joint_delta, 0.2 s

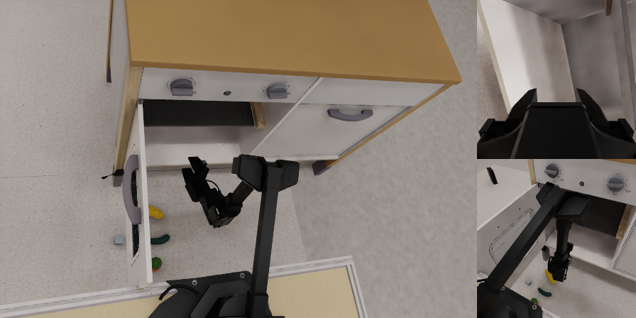R joints -10 68 29 -24 -79 -76, 372 0 251, 93 22 -30, 34 -21 92, 39. Camera 40 242 1112, 35 -37 -86, -16 -93 34

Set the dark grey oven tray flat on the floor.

R560453518658427413499
